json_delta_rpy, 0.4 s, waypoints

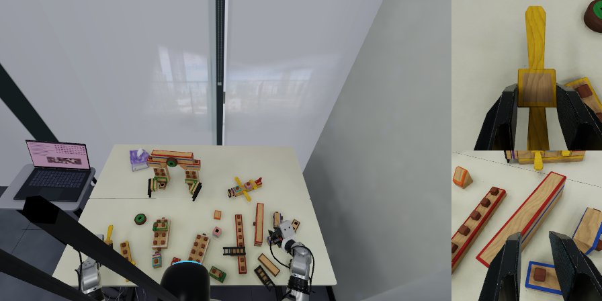R 312 -300 102, 77 40 -49, 43 -90 -7, 24. L 281 390 60, 74 11 -66, 10 -99 -5, 31. Camera -62 -68 1000, 68 -4 -73, -3 -100 2

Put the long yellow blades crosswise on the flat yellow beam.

{"right": {"position": {"x": -2.1, "y": 111.2, "z": 4.8}, "rotation": {"roll": 18.6, "pitch": 5.7, "yaw": 23.5}, "grip": 0.28}, "left": {"position": {"x": 63.5, "y": -93.7, "z": 34.9}, "rotation": {"roll": 10.2, "pitch": -8.1, "yaw": -26.6}, "grip": 0.00}}
